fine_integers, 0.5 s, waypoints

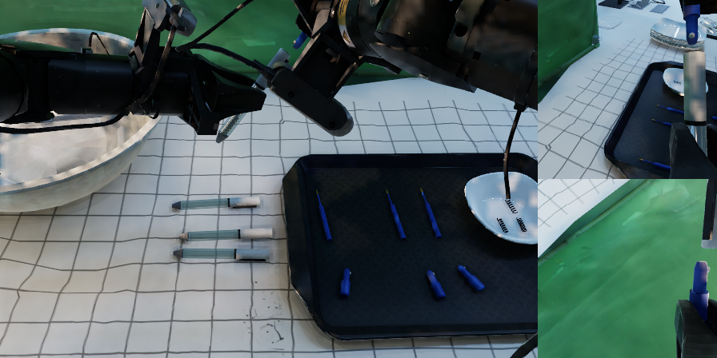R 440 -12 291, 87 19 -47, 13 82 56, 10. L 411 58 219, 34 -89 -29, -92 -38 9, 13. Camera 9 48 518, 67 -3 -74, -1 -100 3
43954,-1201,29079,4975,20427,5526,1003,41143,5775,21901,17623,-10920,12144,1332

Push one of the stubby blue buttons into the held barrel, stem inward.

43724,-845,29775,4963,20023,5778,0,41126,5755,21872,17622,-10966,12125,0
